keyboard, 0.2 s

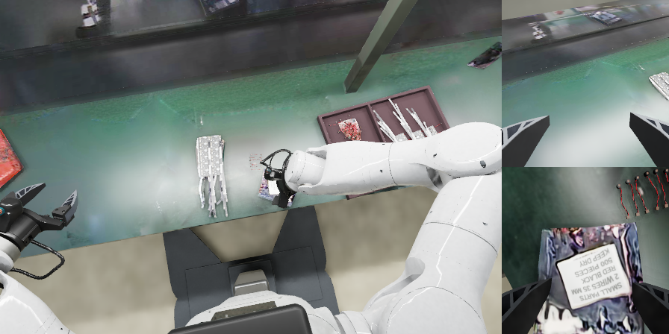R 93 940 185, -20 98 5, 29 0 96, 77. L -468 723 132, 16 60 78, 98 1 -22, 90. Camera 958, 0 97 26, 100 0 0

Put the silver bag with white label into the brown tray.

R> d1 r1 x41
